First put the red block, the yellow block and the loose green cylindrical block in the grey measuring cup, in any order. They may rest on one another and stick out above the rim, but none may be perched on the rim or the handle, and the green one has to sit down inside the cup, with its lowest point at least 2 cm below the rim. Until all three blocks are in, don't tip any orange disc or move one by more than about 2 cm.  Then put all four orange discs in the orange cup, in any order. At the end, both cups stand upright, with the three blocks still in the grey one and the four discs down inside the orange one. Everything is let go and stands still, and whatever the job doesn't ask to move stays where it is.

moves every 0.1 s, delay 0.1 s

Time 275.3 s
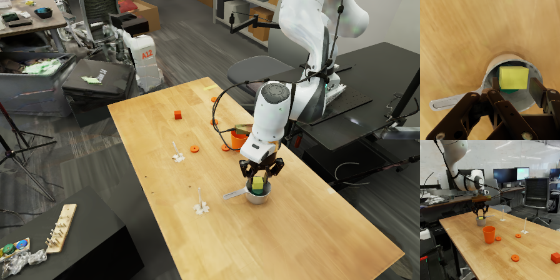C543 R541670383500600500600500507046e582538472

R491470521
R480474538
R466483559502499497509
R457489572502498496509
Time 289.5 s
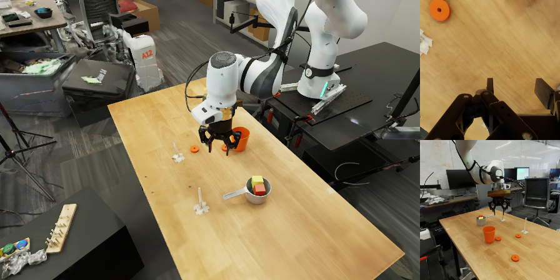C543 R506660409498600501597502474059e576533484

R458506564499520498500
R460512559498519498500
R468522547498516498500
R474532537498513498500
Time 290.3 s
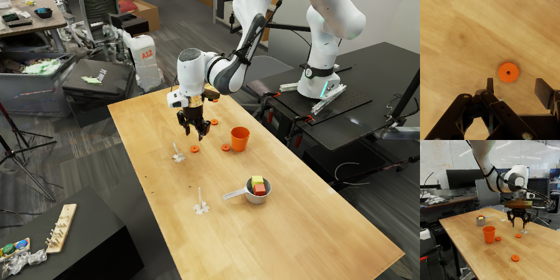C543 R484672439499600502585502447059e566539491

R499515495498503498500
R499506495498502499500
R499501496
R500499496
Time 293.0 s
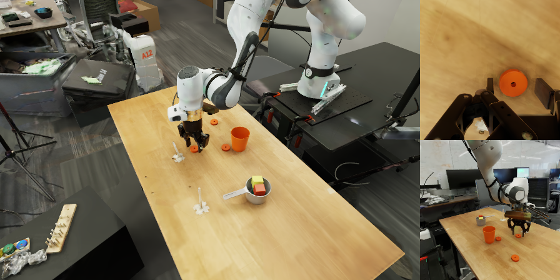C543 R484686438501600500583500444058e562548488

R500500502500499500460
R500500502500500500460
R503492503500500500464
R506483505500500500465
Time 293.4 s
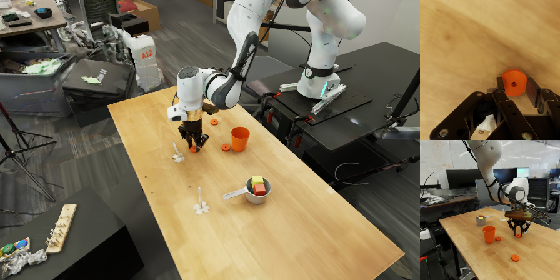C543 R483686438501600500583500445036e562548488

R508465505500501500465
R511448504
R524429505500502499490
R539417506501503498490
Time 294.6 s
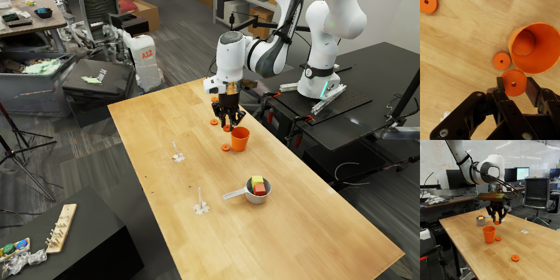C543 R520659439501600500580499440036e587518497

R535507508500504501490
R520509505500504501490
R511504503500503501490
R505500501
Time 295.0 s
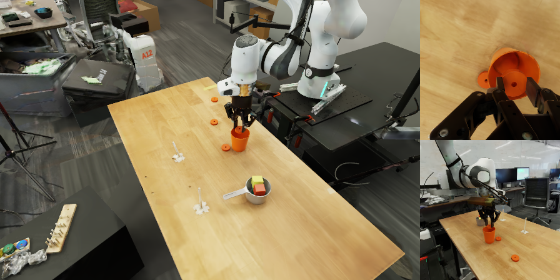C543 R530662441501600500579499439036e591515497

R503498500
R502497499
R502497499
R503497499
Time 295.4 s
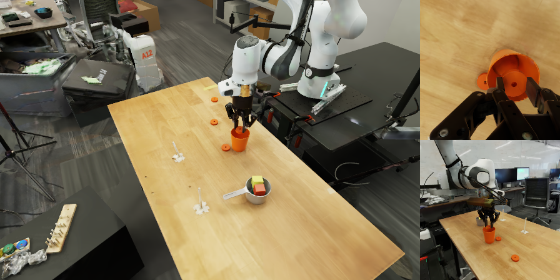C543 R530663442501600500579499439036e591515497

R503497499
R502497500
R502497501
R501497502
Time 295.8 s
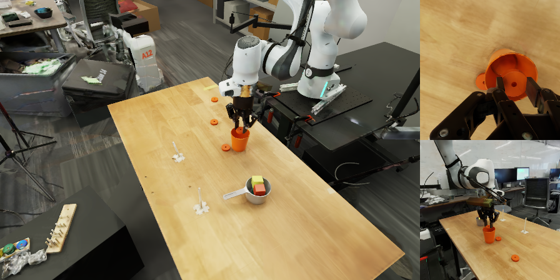C543 R531663441501600500578499437036e591515497

R500497502
R500498502
R500499502
hold
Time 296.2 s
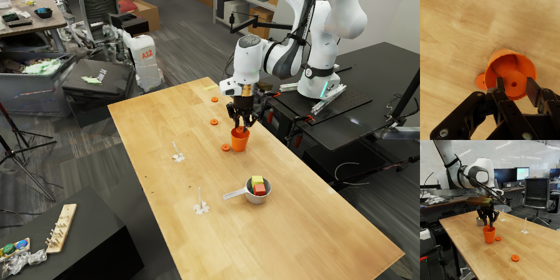C543 R531662441500600500578500437036e592515497

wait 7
R499507499
R498514498
R497521498
R496527496
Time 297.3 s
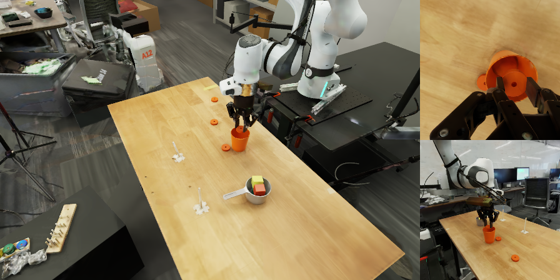C543 R531663442500600500578500438036e591515497

R497528495
R496527495
R497521495
R497516496
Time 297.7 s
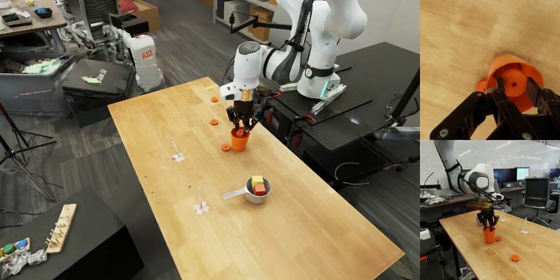C543 R531668443500600500578500438036e588517495

R497511495
R496508495
R496507495
R496507495
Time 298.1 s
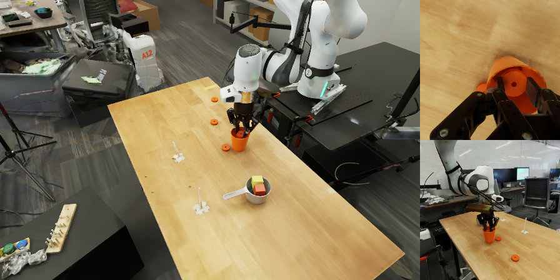C543 R531670443500600500578500438036e587518495

R496507495500500500514
R496507495500500500505
R499497497500500500505
R502486500
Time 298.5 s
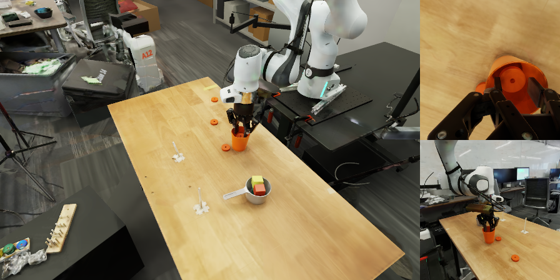C543 R531671442500600500578500438041e587518494

R502469501
R503453502
R498452525
R494456547
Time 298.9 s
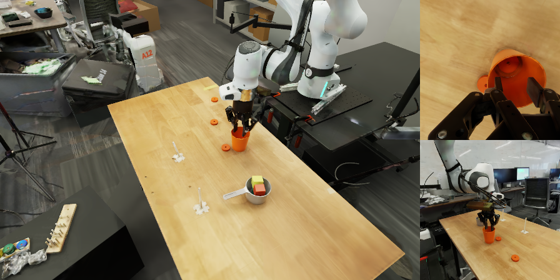C543 R529665442498600500578501438040e589517496

R490469571500501497519
R488480586500501497519
R488487591500501497517
R489490588500500497507
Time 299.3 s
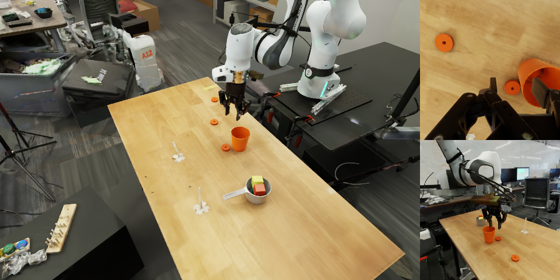C543 R522658459498600501577502436056e594512504

R491491584499500497500
R491491582498499497500
R491493582498499498500
R490496581498499498500
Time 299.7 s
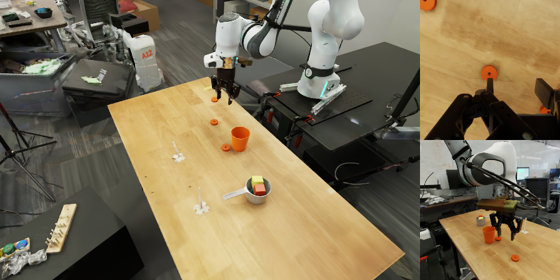C543 R515657486499600502576502435059e594510512

R490501580
R489505577497500498500
R489514570497500499500
R487523564
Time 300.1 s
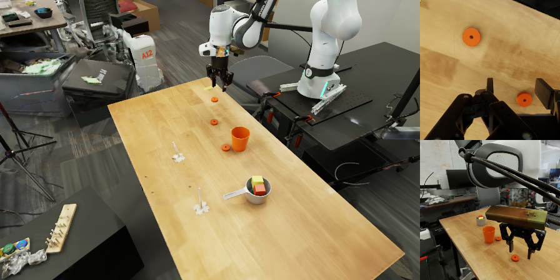C543 R510658512500600502575502434059e592511518

R486533549
R487541537
R489543521
R492542510
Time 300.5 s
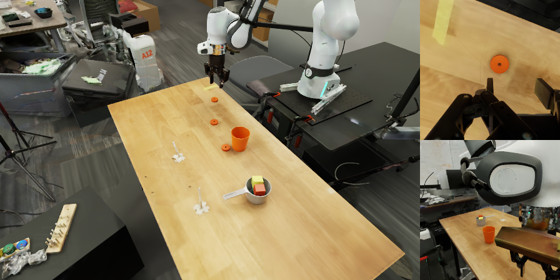C543 R507666528500600502575502434059e585514521

R493534502
R494527497
R495516496
R496508496497500500500
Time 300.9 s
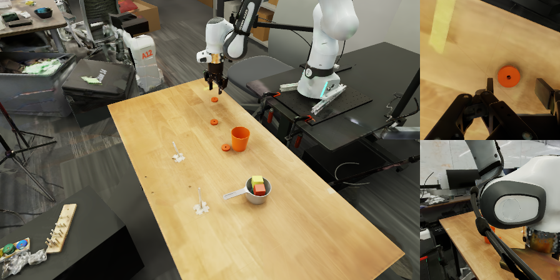C543 R507676531501600503575501434059e576520522

R496502497497500500500
R497499497497500500500
R498499497497500500500
R499500497497500500500
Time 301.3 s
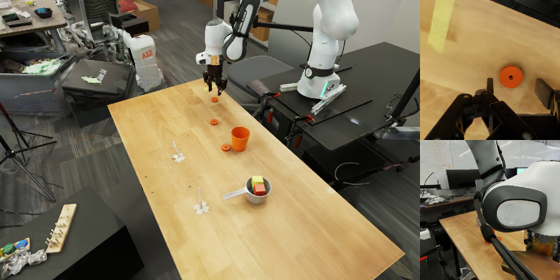C543 R506677531500600503575501434059e575521522

R500500497
R500500498
hold
hold
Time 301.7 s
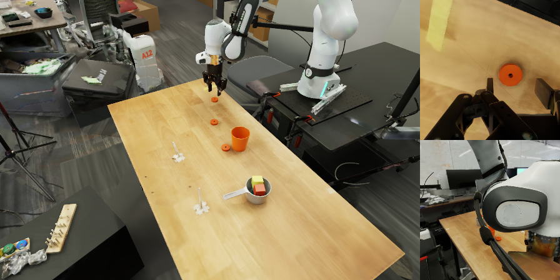C543 R505677530500600501575500434059e575521522

hold
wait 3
R500506500
R499512500
R497518500
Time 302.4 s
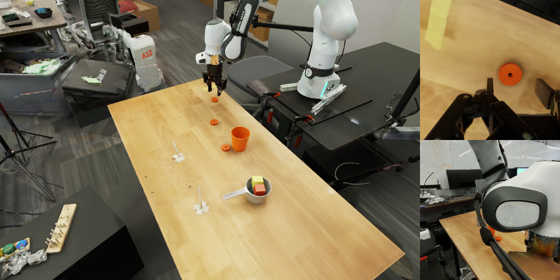C543 R506677530500600500575500434059e574522522

R495521501
R494520501
R493519502
R496514501
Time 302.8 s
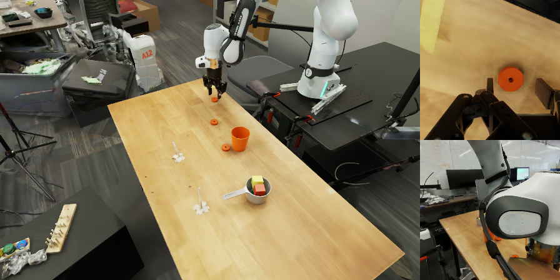C543 R506682530502600500575498434059e571524523

R500510501
R500506501
R500502501
hold
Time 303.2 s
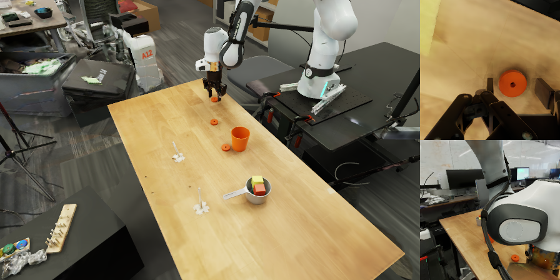C543 R506685530503600500575498434059e569527523

hold
hold
hold
R500500501500500502460
R502501500500500501460
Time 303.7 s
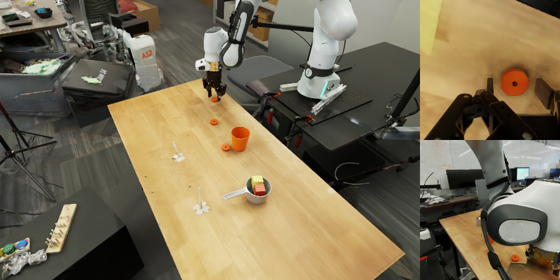C543 R505685530501600500575499434058e569527523

R502501500500500501460
R502500500500500500460
R504491500500500500464
R507483499500500500465
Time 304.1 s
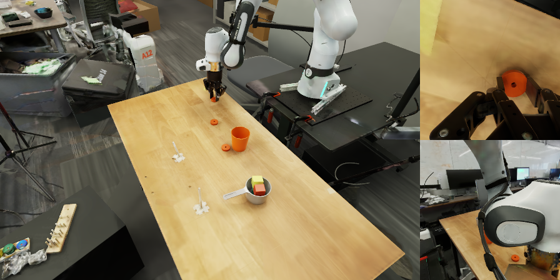C543 R505686530500600500575500434036e569526523

R508466496500500500465
R508449493
R512433476
R517423459
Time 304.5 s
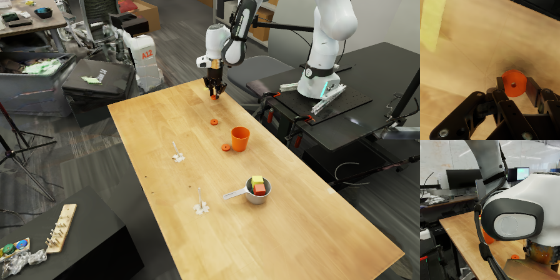C543 R505680529499600500575501434036e573523522

R524429440
R529439427502501497490
R534456421502501497490
R534469419502501497490
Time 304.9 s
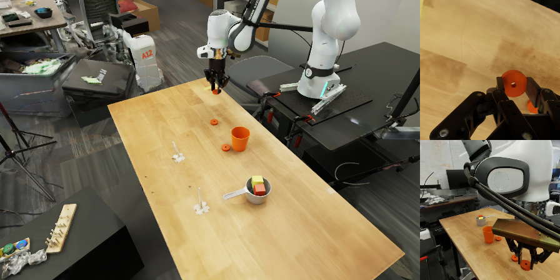C543 R508662510498600498576500435036e587513518

R534480419502501498490
R533487420503502498490
R532491421503502498490
R531493421503502498490
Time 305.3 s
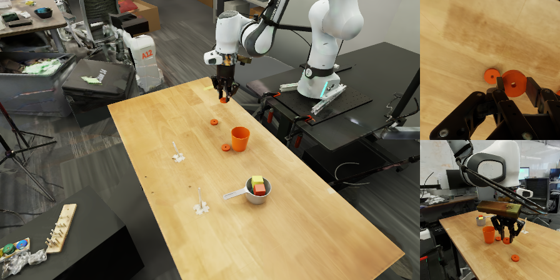C543 R517657483499600497576499435036e595510512

R528495424503502498490
R524496427504502498490
R518498434504502498490
R513502440504502498490
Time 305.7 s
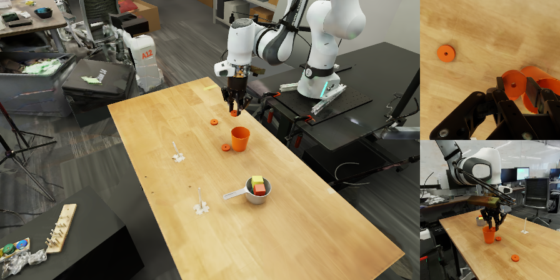C543 R527656458499600496576498435036e597510506

R508508453504502498490
R505513463505502499490
R501517479505502499490
R497518489505502499490
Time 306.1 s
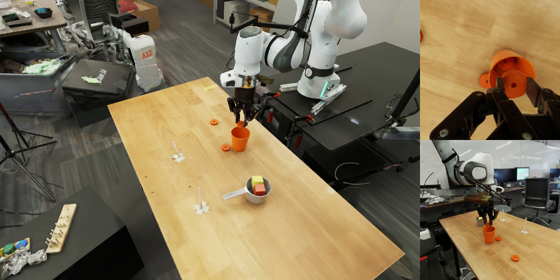C543 R531658443500600497576498435036e595512500

R494513496504501499490
R492508499503501500490
R492503499503501501490
R492500500503501501490
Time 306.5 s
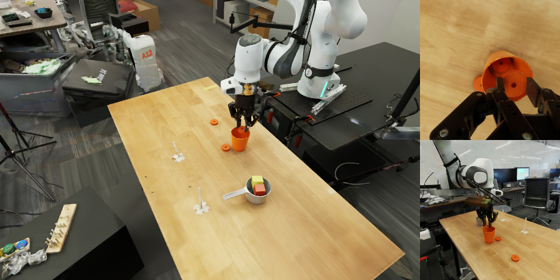C543 R532662441502600498576497435036e592514498

R493499500503501501490
R493499500503501501490
R494500501
R497501502
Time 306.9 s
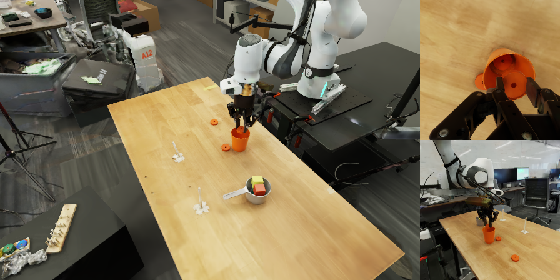C543 R531662441500600498576499435036e592515497

R499501502
hold
R502499500
R502499500
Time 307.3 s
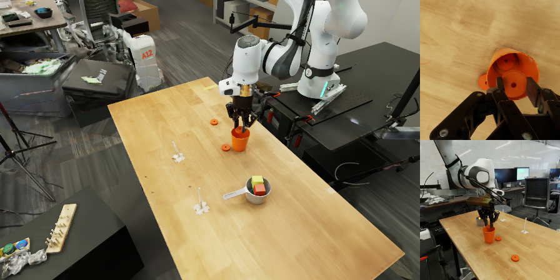C543 R530662441500600500575500434036e591515497

hold
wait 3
R500505500
R500511500
R500517499
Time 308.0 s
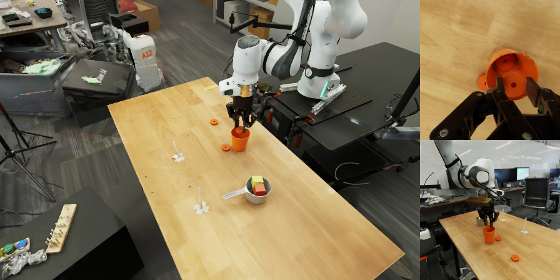C543 R530663441501600501575500434036e591515497

R499521498
R497521496
R495519495
R496515495498500502490
